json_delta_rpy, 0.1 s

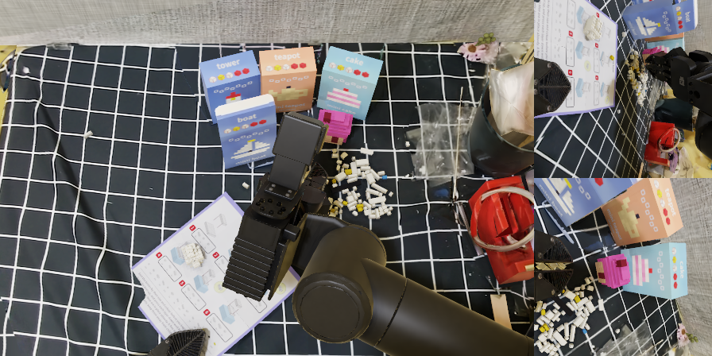R 468 -24 50, 63 -27 -73, -39 -92 1, 9. L 254 135 16, 63 -70 -33, -75 -67 0, 0. Camera 153 47 836, 37 -1 -93, -3 -100 0

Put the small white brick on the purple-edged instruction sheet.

{"right": {"position": {"x": -11.5, "y": 3.9, "z": 2.1}, "rotation": {"roll": -0.1, "pitch": -0.3, "yaw": 0.7}, "grip": 0.01}}
